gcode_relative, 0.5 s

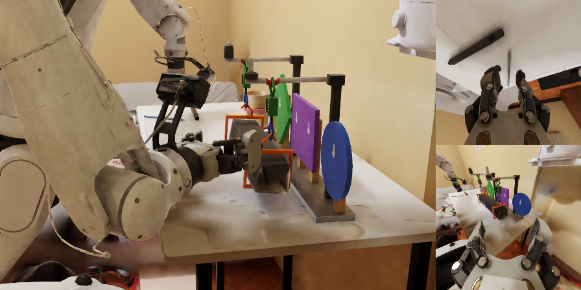R 313 -346 215, 63 77 7, 77 -63 2, 100. L 254 629 67, 0 0 -100, -39 -92 0, 30. Camera 215 -1115 445, 10 95 -29, 99 -10 0

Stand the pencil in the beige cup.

T1 G91 G1 X0.0 Y0.0 Z0.0 A0.0 B0.0 C0.0 S99.7
T2 G91 G1 X1.2 Y-2.3 Z-24.5 A0.0 B0.0 C-1.2 S29.2
